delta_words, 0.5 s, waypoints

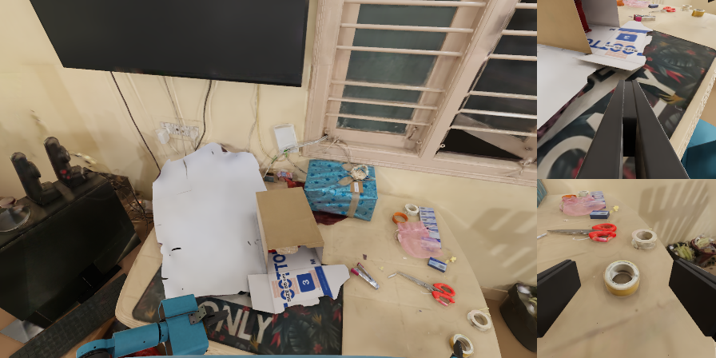R 518 756 188, 46 44 77, 86 0 -51, 72. L -126 747 283, 78 46 41, 47 0 -88, 0. Base. Camera 831, 0 66 75, 100 0 0

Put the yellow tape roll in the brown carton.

R right 7 down 41 away 29 tipaway 0 L right 0 tipaway 0 B500500500
